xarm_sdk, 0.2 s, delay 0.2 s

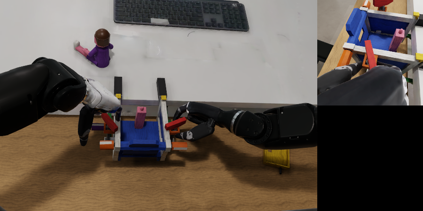R 443 42 6, -21 73 -65, 96 26 -1, 24, tips -22 91 167, -23 137 174, -27 102 120, -46 104 116, -64 103 111. L 392 218 70, -22 4 -97, 75 -63 -20, 87, tips -7 69 167, -8 168 174, 7 99 121, 26 105 118, 44 109 116. Camera 8 192 713, 57 -13 -81, -2 -99 14
right.set_servo_cartesian([442.7, 42.4, 5.6, -179.2, -49.6, 104.7])
right.set_gripper_position(214)
right.move_thumb(-21.7, 91.0, 166.8)
right.move_index(-22.9, 136.7, 174.3)
right.move_middle(-27.0, 101.9, 120.4)
right.move_ring(-45.6, 104.1, 115.9)
right.move_little(-63.9, 102.5, 111.1)
left.set_servo_cartesian([391.5, 218.1, 70.0, -168.5, 6.5, 51.2])
left.set_gripper_position(797)
left.move_thumb(-7.2, 68.7, 166.6)
left.move_index(-8.0, 168.5, 174.3)
left.move_middle(6.6, 99.2, 121.4)
left.move_ring(25.7, 105.5, 118.1)
left.move_little(44.3, 108.6, 115.6)

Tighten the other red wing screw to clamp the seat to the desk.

right.set_servo_cartesian([442.9, 40.6, 8.0, -179.2, -49.6, 104.7])
right.set_gripper_position(316)
right.move_thumb(-21.8, 90.8, 166.9)
right.move_index(-23.1, 139.3, 174.9)
left.set_servo_cartesian([391.4, 218.1, 70.0, -168.6, 6.4, 51.2])
left.set_gripper_position(819)
left.move_thumb(-7.2, 68.8, 166.6)
left.move_index(-7.9, 168.1, 174.4)
left.move_middle(6.6, 99.2, 121.5)
left.move_little(44.3, 108.6, 115.7)
